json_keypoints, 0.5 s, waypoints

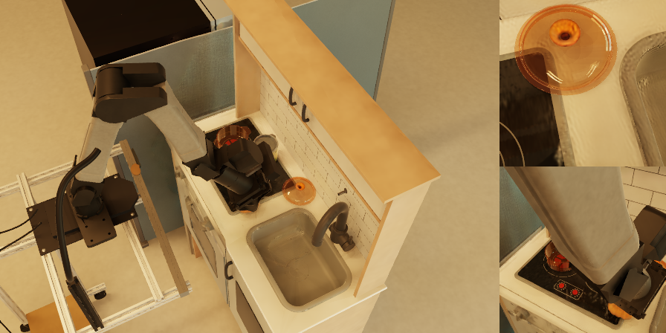R 360 -114 15, 59 -13 -80, -21 -98 0, 21. Camera 24 -766 1139, 27 54 -80, 89 -45 0
{"arm": {"points": [289.6, -98.9, 111.2, 364.2, -94.3, 15.1, 355.4, -134.5, 15.2]}}

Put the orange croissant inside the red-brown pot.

{"arm": {"points": [275.2, -89.1, 131.0, 351.8, -93.2, 38.0, 347.0, -116.5, 38.1]}}
